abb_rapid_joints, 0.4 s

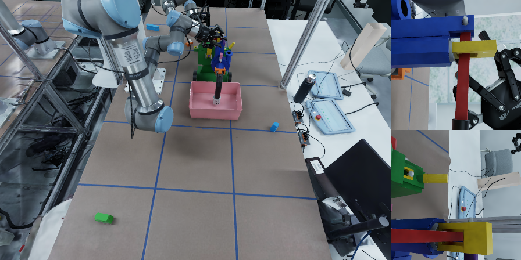R joints 25 -59 123 -78 57 -31, 511 -88 377, 83 24 -51, 53 -1 85, 46. L joints -27 -120 -99 -180 -95 -105, 386 -29 372, 25 -96 -10, -1 -11 99, 57. Camera 420 -1132 1012, -3 57 -82, 100 5 0
T_ROB_R: MoveAbsJ [24.8,-59.2,123.2,-77.5,57.3,-31.0], vmax, fine, tool0;
T_ROB_R: g_MoveTo 46.0;
T_ROB_L: MoveAbsJ [-26.9,-120.2,-98.6,-180.0,-94.9,-104.9], vmax, fine, tool0;
T_ROB_L: g_MoveTo 57.0;

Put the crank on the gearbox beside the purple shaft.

T_ROB_R: MoveAbsJ [23.9,-59.0,127.0,-81.6,56.5,-30.7], vmax, fine, tool0;
T_ROB_R: g_MoveTo 45.4;
T_ROB_L: MoveAbsJ [-27.7,-116.2,-102.8,-179.8,-95.6,-105.4], vmax, fine, tool0;
T_ROB_L: g_MoveTo 71.6;
